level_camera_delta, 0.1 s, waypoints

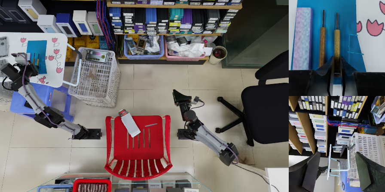R 229 1069 282, -19 0 98, 13 99 2, 69. L -687 1042 445, -3 52 85, 100 -3 5, 11. Camera 1738, 2 97 23, 100 -2 0

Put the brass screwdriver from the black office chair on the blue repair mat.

R500500501500500501501 L499497502505501504489
